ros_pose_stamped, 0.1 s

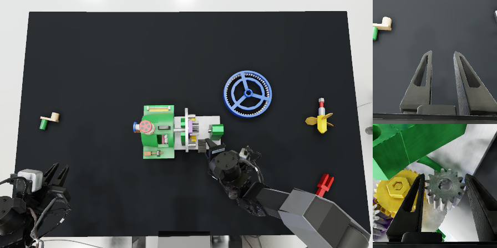R 362 -61 66, 63 34 -70, -73 -3 -68, 42. L 297 340 191, 78 -12 -61, -15 -99 0, 21. Camera 325 3 853, 14 0 -99, 0 -100 0
right_pose: {position: {x: 0.3620, y: -0.0609, z: 0.0656}, orientation: {x: -0.704, y: 0.594, z: -0.142, w: 0.362}}
right_gripper: {position: 0.0417}
left_pose: {position: {x: 0.2972, y: 0.3396, z: 0.1905}, orientation: {x: 0.896, y: -0.069, z: 0.437, w: 0.036}}
left_gripper: {position: 0.0214}

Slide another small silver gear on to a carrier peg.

right_pose: {position: {x: 0.3643, y: -0.0602, z: 0.0691}, orientation: {x: -0.700, y: 0.595, z: -0.143, w: 0.368}}
right_gripper: {position: 0.0000}
left_pose: {position: {x: 0.2973, y: 0.3395, z: 0.1906}, orientation: {x: 0.896, y: -0.069, z: 0.437, w: 0.036}}
